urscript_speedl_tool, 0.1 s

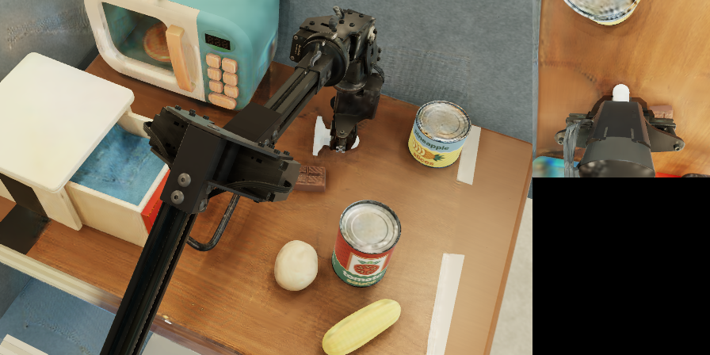R 90 570 448, 0 100 -2, -12 -2 -99, 19. Camera 593, 0 83 56, 100 0 0

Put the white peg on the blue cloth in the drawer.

speedl(in_tool([-0.001, 0.002, -0.018, 0.08, 0.03, 0.00]), a=5)
rq_move(255)
